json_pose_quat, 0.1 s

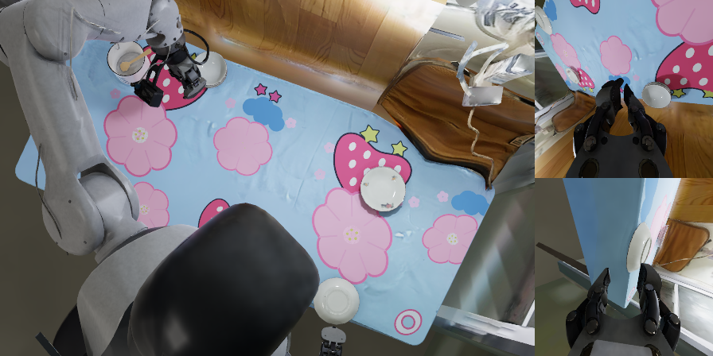R 155 -244 10, 69 52 -50, 40 30 87, 49. L 295 398 180, -11 -48 -87, -11 87 -47, 0. Camera 149 -18 1470, 10 11 -99, 74 -67 0
{"right": {"position": [0.155, -0.244, 0.010], "rotation": [0.222, 0.389, 0.773, 0.449], "gripper": 0.049}, "left": {"position": [0.295, 0.398, 0.180], "rotation": [0.065, 0.039, -0.966, 0.248], "gripper": 0.000}}

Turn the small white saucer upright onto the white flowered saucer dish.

{"right": {"position": [0.166, -0.234, 0.012], "rotation": [0.222, 0.387, 0.772, 0.453], "gripper": 0.050}, "left": {"rotation": [0.065, 0.038, -0.966, 0.247]}}
